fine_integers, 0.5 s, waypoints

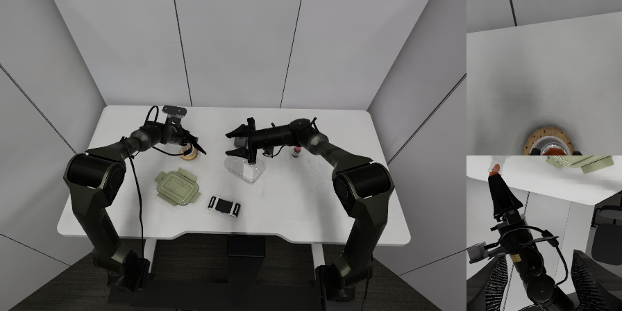R 341 21 222, 6 92 -39, -97 -5 -24, 49. L 444 194 119, 57 -15 -81, -24 -97 1, 20. Camera -162 -14 910, 56 3 -83, 5 -100 0
34098,2058,22206,-16028,12998,7940,4884,44399,19387,11938,28931,-3461,9338,1997

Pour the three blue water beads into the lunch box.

36257,1068,25741,-13235,14124,9578,4810,43751,16964,18208,28030,-2550,9563,720
